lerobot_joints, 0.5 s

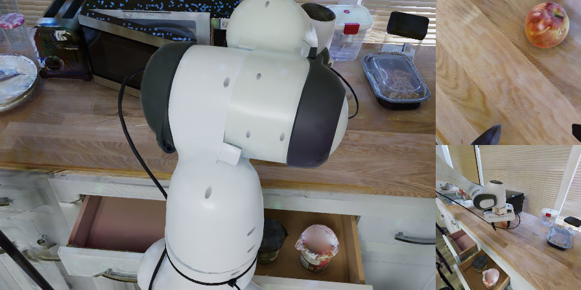R joints -32 -1 16 -131 10 138 -24, 529 -139 94, 16 9 -98, 72 -69 5, 83. Camera -274 -27 833, 69 4 -72, 6 -100 0
{"j1.pos": -32.3, "j2.pos": -0.9, "j3.pos": 16.0, "j4.pos": -131.3, "j5.pos": 9.6, "j6.pos": 137.5, "j7.pos": -24.3, "grip.pos": 99}

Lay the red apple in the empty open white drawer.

{"j1.pos": -28.8, "j2.pos": 4.6, "j3.pos": 18.5, "j4.pos": -124.3, "j5.pos": 2.7, "j6.pos": 142.0, "j7.pos": -19.5, "grip.pos": 100}
